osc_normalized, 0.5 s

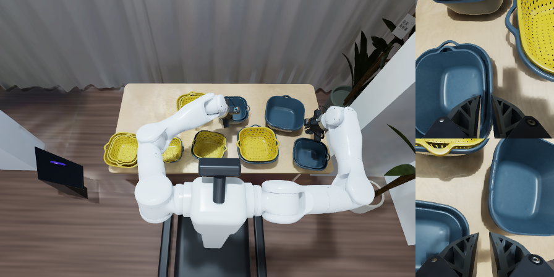R 435 -468 149, 29 19 -94, 96 -9 28, 12. L 522 -88 110, 28 -42 -87, -96 -5 -28, 12. Camera -193 31 1240, 46 0 -89, 1 -100 0

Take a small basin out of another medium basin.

[0.000, 0.000, 0.000, 0.000, 0.000, 0.000, 0.71, 0.039, 0.009, -0.001, -0.006, -0.004, 0.082, 0.70]
